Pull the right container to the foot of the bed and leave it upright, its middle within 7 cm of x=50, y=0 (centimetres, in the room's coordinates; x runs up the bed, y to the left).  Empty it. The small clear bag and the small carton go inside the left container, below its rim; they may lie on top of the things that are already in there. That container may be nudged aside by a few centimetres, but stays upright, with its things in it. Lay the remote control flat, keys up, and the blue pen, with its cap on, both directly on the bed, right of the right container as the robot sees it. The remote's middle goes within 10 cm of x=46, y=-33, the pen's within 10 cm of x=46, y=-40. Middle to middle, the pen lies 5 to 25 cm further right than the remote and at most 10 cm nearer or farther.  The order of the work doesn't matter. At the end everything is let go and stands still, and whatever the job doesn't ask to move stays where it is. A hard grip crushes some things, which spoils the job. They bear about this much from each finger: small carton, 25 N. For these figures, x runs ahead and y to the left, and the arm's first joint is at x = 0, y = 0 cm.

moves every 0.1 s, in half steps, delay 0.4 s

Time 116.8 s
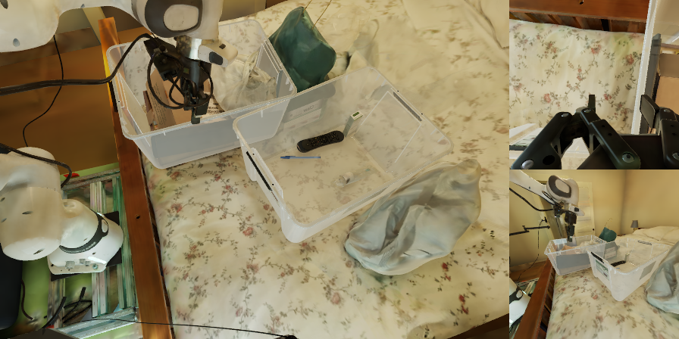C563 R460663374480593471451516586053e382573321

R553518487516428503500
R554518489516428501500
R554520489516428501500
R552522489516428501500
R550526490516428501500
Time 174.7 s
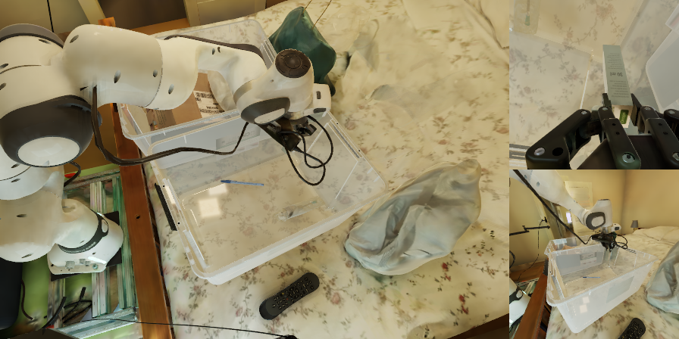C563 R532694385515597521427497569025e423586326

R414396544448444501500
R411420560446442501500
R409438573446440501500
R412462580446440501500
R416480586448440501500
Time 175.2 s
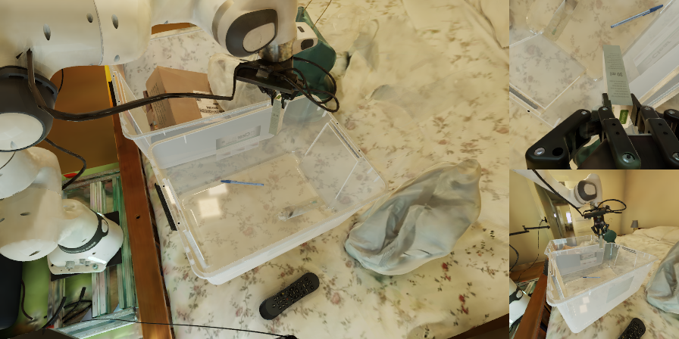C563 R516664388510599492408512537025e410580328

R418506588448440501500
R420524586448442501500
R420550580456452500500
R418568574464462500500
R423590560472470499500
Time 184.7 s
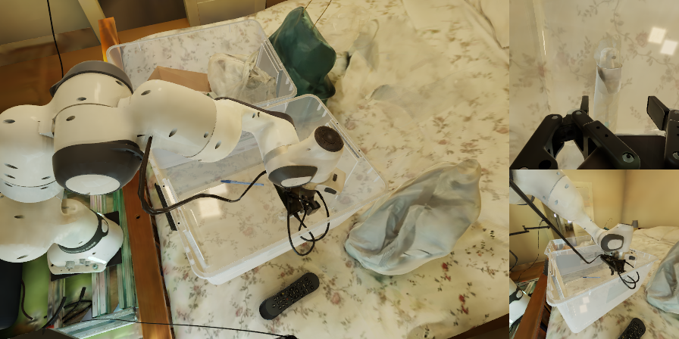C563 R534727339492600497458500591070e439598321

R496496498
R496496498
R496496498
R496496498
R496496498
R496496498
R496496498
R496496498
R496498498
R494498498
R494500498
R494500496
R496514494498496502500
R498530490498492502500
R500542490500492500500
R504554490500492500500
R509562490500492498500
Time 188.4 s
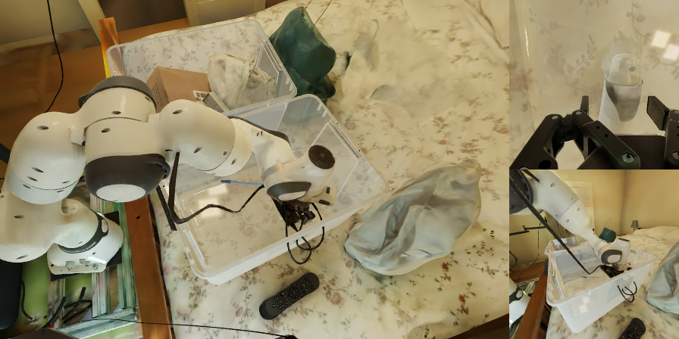C563 R533745337492600496454500589070e446607321

R494498500
R494498500
R494498500
R494498500
R494498500
R494498500
R494498500
R494498500
R494498500
R494498500
R496496500500500500460
R496496500500500500460
R498496500500500500460
R498496500500500500460
R498496500500500500460
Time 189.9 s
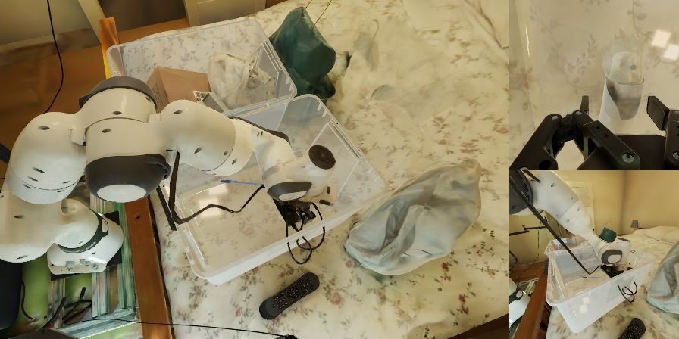C563 R533745337492600496454500589069e446607321

R498496500500500500461
R498498500500500500468
R500498500500500500468
R500500500500500500468
hold
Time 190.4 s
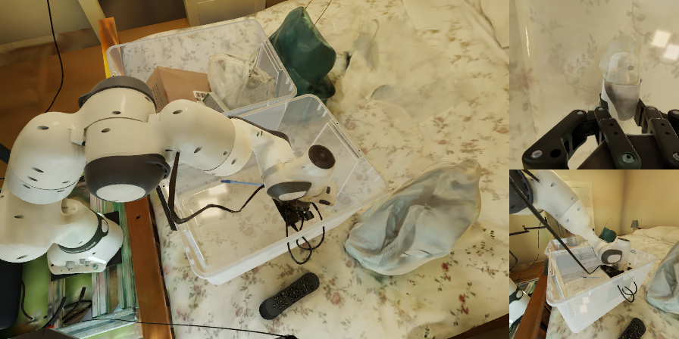C563 R533745337492600496454500589032e446607321

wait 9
R494478504
R486456509
R477428513
R469406516
R467406516
R465414514
R472444509
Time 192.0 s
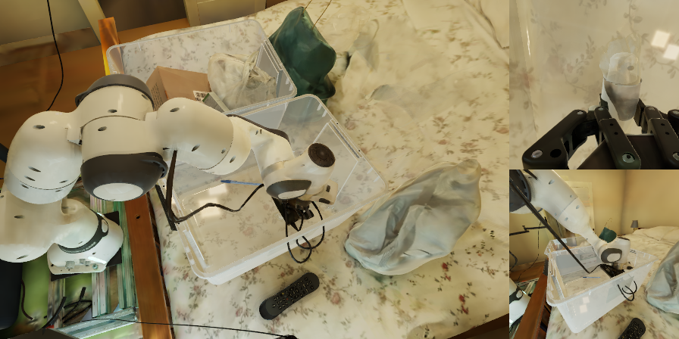C563 R533742338492600496454500589032e444605321

R480472505
R486492503
R492502504
R496504504
R500502506
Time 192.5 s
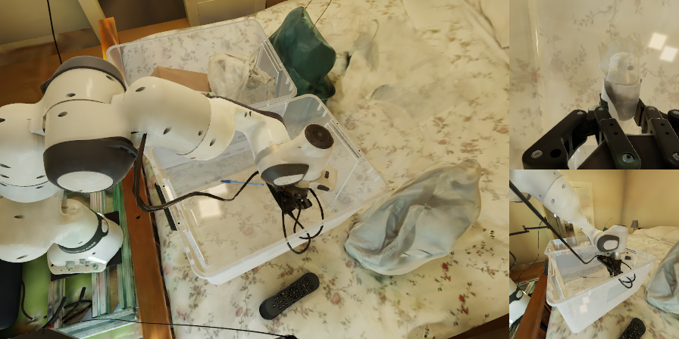C563 R529728340492600495453500588032e437596321

R502500506
R504500506
R504500506
R504500504
R504500502
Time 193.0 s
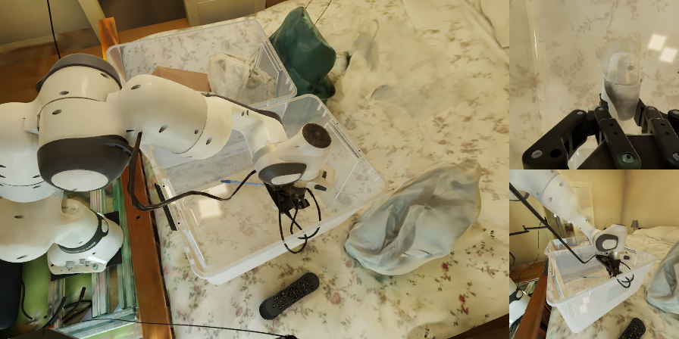C563 R527727340491600495454500589032e436595321

R504500500
R504500500
R506500498
R506500498
R504500500
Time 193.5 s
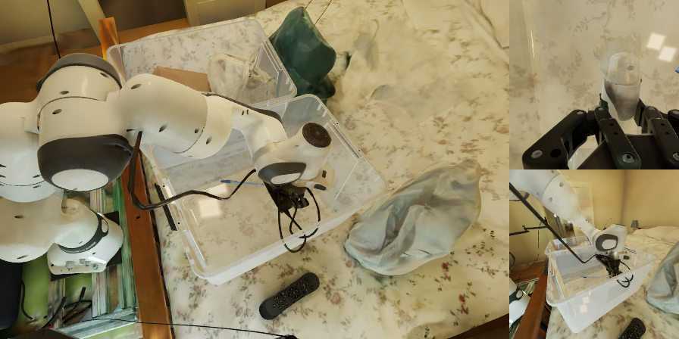C563 R527727340491600496455500589032e435595321

R504500500
R504500502
hold
hold
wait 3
R498478508502496500490
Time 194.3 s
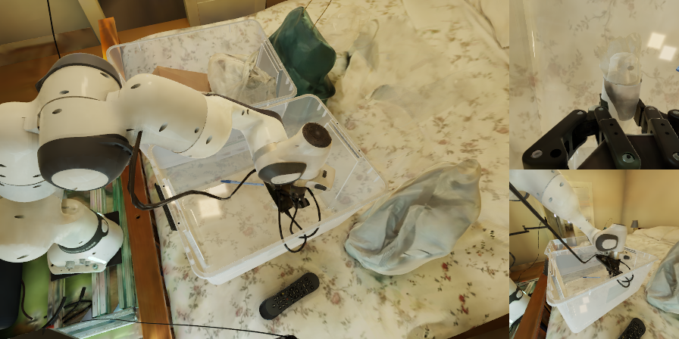C563 R527727340492600496455500589032e435594321

R497454516502492502490
R491412530502486502490
R482376541502480504490
R474350547502478508490
R470338550502476508490
R464338550500474508490
R461346552500474508490
R449360559500474510490
R441370567500474510490
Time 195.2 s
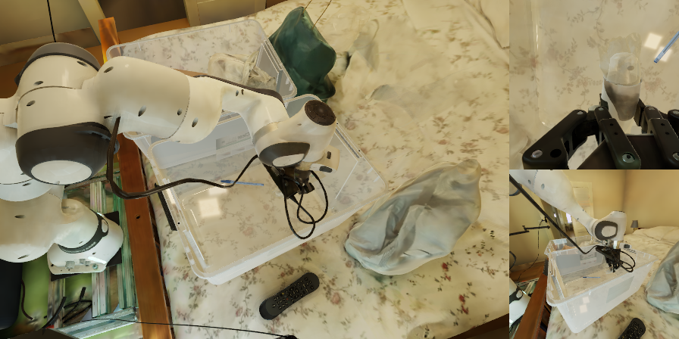C563 R528710347493600497447499585032e429590322

R426386576502466510490
R414398584503456512490
R400418589503448512490
R392434591503444512490
R386450592503444512490
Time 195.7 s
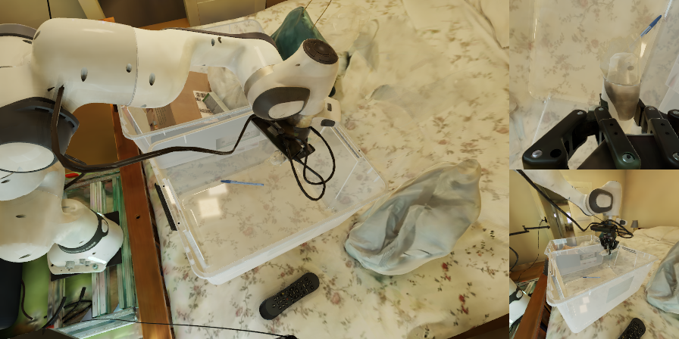C563 R522683360492600497435497576032e418583323

R382462590503444512490
R378470588503442512490
R376474586502442510490
R376478584502442510490
R376482584502444510490
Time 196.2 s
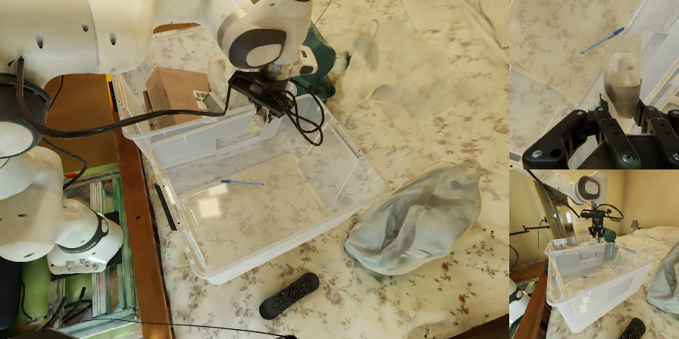C563 R505668380488599498415491551032e409579325

R378496584500444510490
R382508584500444510490
R388530582500454508490
R394548581500464508490
R406572581500472506490
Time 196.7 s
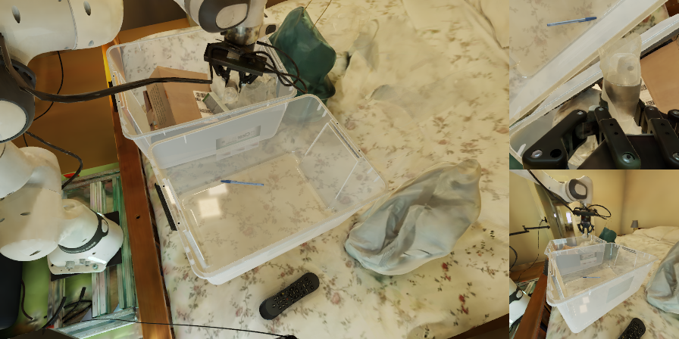C563 R484664402484599496403485517032e403577328

R418592582502476504490
R428610582502480504490
R434620579500482502490
R444618573500484502490
R451614566498486500490
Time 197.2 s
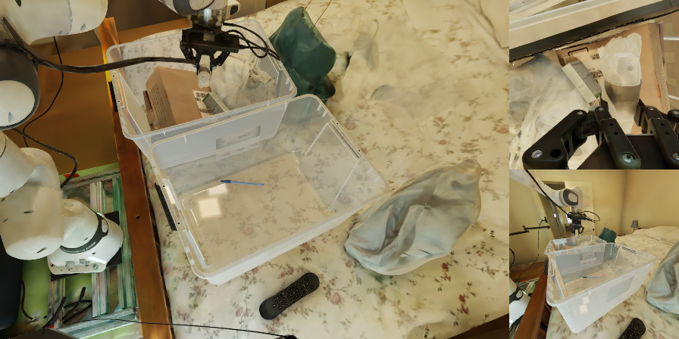C563 R462669420482598493402481491032e401578333

R468592550498490498490
R484574535498492496490
R497556520500496494490
R505544512500500494490
R508540506498502494490
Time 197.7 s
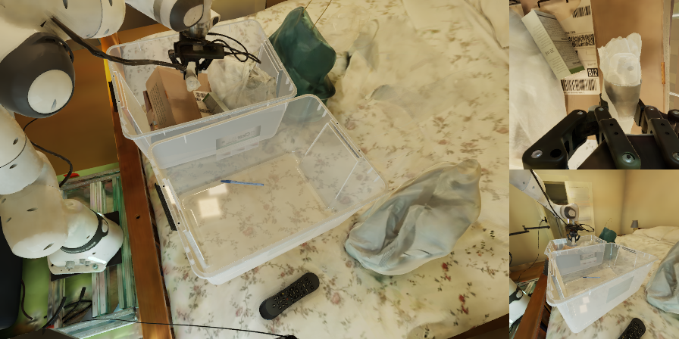C563 R447689434478597492405477478032e407582340

R508540504498502494490
R508542502498502494490
R508544502498500494490
R508534500498500494490
R508524500498502494490
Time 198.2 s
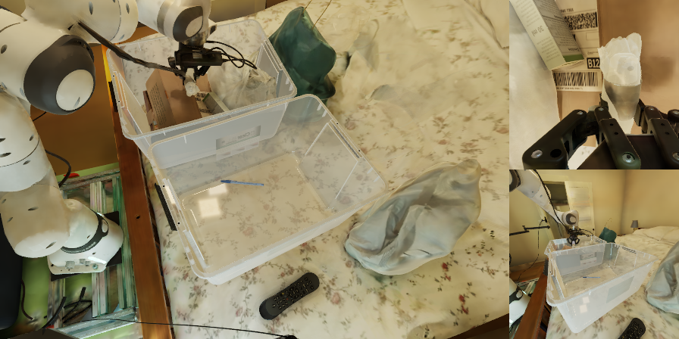C563 R445699438478597492406477476032e411585344

R510512500498502494490
R510506500498502492490
R510504498498502492490
R510504498498502492490
R508504498
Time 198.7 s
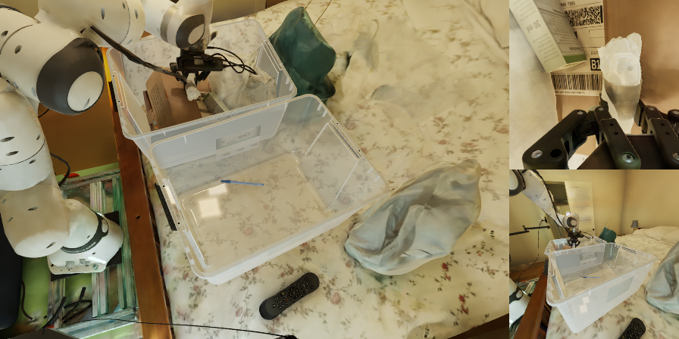C563 R444705438478597492406476476032e413587345

R504504498
hold
hold
hold
hold
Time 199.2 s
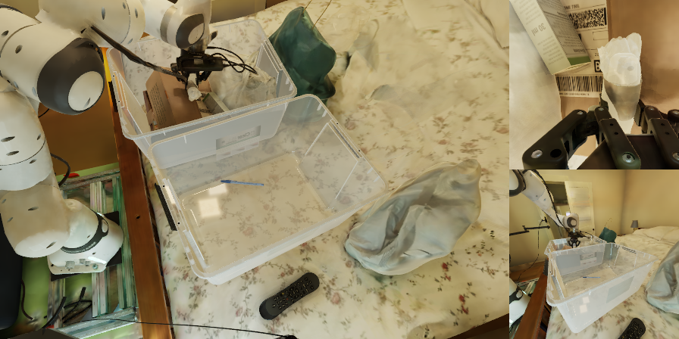C563 R446705438480598491405479477032e414587345

hold
R500502498500500502528
R500502498500500502528
R500500498500500502528
R500500500500500502520
R500498502500500502511
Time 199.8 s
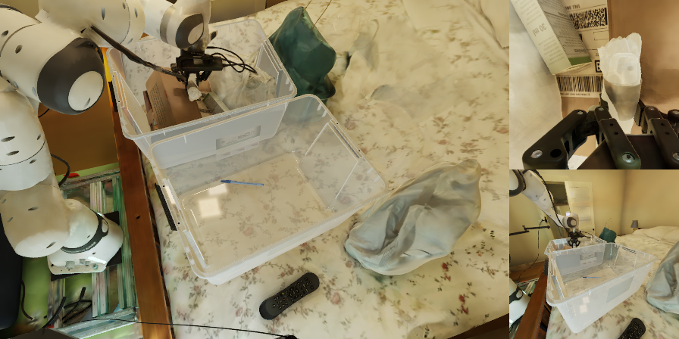C563 R446705438481598491405480477032e414587345

hold
hold
hold
hold
hold
